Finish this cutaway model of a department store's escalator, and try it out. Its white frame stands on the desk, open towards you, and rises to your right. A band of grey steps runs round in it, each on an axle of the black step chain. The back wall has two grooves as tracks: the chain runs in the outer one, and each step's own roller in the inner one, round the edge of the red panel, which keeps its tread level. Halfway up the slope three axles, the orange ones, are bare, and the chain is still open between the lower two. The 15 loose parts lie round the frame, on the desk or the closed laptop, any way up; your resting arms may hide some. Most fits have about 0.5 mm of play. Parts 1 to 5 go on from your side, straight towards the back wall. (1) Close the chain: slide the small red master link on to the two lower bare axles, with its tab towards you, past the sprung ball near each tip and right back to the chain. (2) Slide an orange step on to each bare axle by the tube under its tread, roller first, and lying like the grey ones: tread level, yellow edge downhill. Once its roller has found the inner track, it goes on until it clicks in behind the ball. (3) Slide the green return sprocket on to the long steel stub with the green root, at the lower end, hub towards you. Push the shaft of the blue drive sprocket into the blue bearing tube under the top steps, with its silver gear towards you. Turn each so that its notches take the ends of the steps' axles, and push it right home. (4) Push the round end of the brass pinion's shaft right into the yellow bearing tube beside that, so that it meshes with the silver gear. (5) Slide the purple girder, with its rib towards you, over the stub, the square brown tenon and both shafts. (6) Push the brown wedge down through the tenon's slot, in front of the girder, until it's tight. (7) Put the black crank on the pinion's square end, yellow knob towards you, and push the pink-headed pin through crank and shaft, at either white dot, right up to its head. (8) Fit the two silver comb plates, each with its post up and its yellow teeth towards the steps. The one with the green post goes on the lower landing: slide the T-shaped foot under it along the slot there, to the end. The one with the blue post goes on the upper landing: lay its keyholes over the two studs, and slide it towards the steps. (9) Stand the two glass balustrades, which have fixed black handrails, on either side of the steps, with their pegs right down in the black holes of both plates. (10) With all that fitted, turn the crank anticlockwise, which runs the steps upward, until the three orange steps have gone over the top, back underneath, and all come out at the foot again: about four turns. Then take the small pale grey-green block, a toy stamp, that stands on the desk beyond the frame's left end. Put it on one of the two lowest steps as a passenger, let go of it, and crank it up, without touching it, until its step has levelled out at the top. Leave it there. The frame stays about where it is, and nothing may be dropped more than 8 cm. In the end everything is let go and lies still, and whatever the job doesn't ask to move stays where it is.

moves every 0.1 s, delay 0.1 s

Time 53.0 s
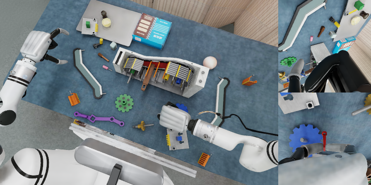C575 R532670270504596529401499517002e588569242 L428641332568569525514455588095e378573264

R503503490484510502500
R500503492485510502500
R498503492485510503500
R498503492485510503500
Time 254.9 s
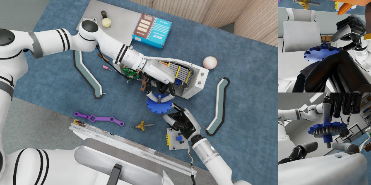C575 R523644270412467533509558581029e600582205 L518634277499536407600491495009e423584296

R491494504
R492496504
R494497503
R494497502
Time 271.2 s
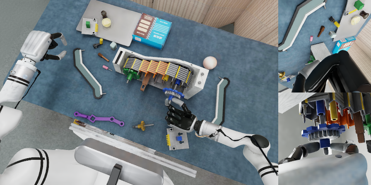C575 R531653284450456575446583512020e590601199 L428641332568569525514455588020e394607214

R503500503
R502500503
R502500503
R502500503
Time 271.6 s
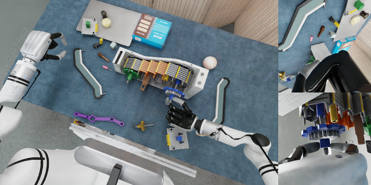C575 R532653284450457575446583512020e590601199 L428641332568569525514455588020e394607214

R502500503
R500500500
hold
hold
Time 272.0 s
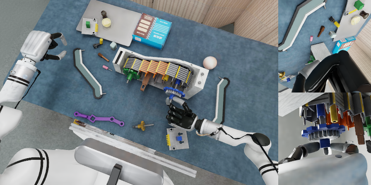C575 R532653284450456575446583512020e590601200 L428641332568569525514455588020e394607214

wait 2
R501500501
R501500502
R501500502
R501500502
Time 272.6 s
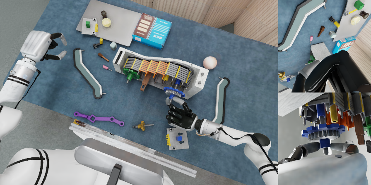C575 R532653284450457575446583512020e590601199 L428641332568569525514455588020e394607214

R501500502
R501500502
R501500502
R501500502
R501500502
R501500502
R501500500
R501500498
R501500498
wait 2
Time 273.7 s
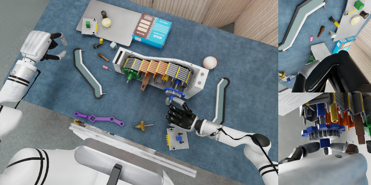C575 R532653284451456575446583512020e590601199 L428641332568569525514455588020e394607214

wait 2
R501500501
R501500502
R502500503
R502500504
R502500503
R502500503
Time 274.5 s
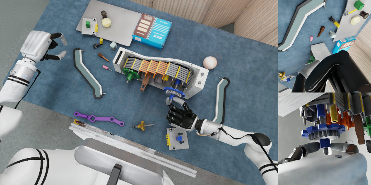C575 R532653284450457575446583512020e590601200 L428641332568569525514455588020e394607214

R502500503
R501500503
R501500502
R501500502
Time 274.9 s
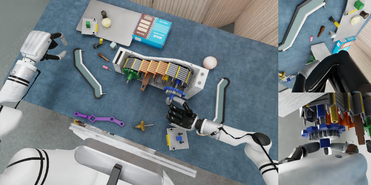C575 R532653285450456575446583512020e590601200 L428641332568569525514455588020e394607214

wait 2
R501500502
R501500503
R502500505
R503500506
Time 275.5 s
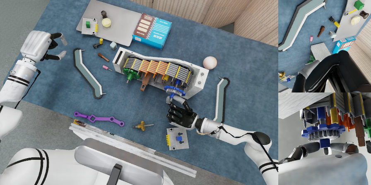C575 R533653286450456575446583512020e590601201 L428641332568569525514455588020e394607214

R500500500
R500500500
hold
hold
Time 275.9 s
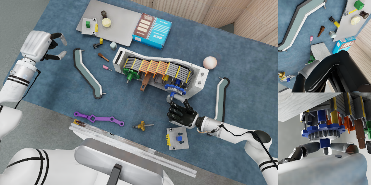C575 R533653287451456575446583512020e590601202 L428641332568569525514455588020e394607214

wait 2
R499501500
R500501503
R502500505
R500500500
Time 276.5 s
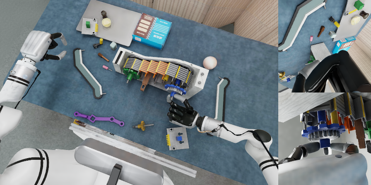C575 R533653287450457575446583512020e590601202 L428641332568569525514455588021e394607214

hold
R500500499
hold
R500500501
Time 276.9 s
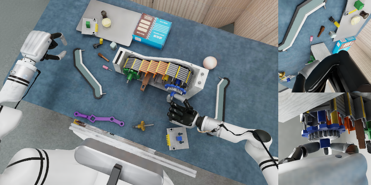C575 R533653287450456575446583512020e590601202 L428641332568569525514455588021e394607214

R500500502
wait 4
R500500500
R500500499
hold
hold
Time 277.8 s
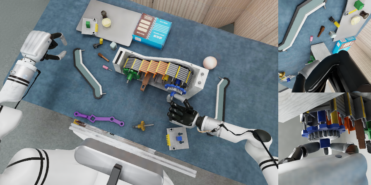C575 R533653287450456575446583512020e590601203 L428641332568569525514455588021e394607214

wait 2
R501500500
R501500501
R502500502
R502500503
R502500504
R502500505
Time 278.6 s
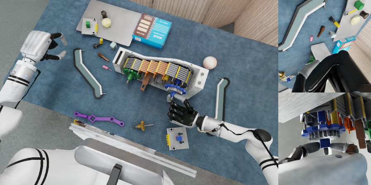C575 R533653287450457575446583512020e590601203 L428641332568569525514455588021e394607214

R500500500
R500500500500500500490
hold
hold
